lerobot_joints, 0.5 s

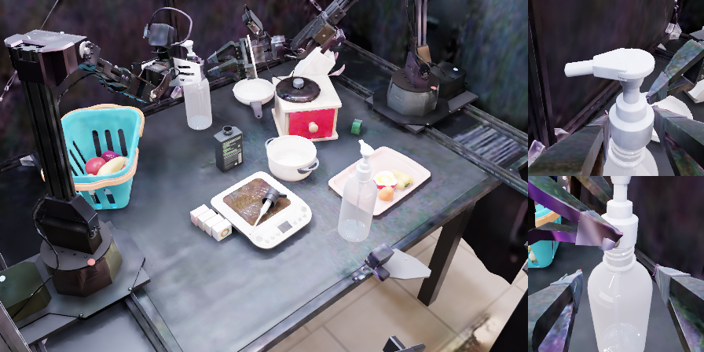R joints -32 11 37 -1 -41 0, 280 -11 175, 52 85 -13, 85 -52 1, 49. L joints 37 9 36 9 -36 -16, 304 30 187, 51 -84 -17, -83 -53 16, 29. Camera -663 551 786, 59 -45 -67, -61 -79 0
{"right_j1.pos": -32.2, "right_j2.pos": 11.0, "right_j3.pos": 36.7, "right_j4.pos": -0.8, "right_j5.pos": -41.4, "right_j6.pos": 0.2, "right_grip.pos": 82, "left_j1.pos": 37.4, "left_j2.pos": 8.8, "left_j3.pos": 35.8, "left_j4.pos": 9.1, "left_j5.pos": -36.0, "left_j6.pos": -15.7, "left_grip.pos": 48}

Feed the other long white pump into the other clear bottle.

{"right_j1.pos": -32.2, "right_j2.pos": 11.0, "right_j3.pos": 36.7, "right_j4.pos": -0.8, "right_j5.pos": -41.4, "right_j6.pos": 0.2, "right_grip.pos": 83, "left_j1.pos": 37.1, "left_j2.pos": 9.1, "left_j3.pos": 35.6, "left_j4.pos": 9.9, "left_j5.pos": -35.3, "left_j6.pos": -14.4, "left_grip.pos": 0}
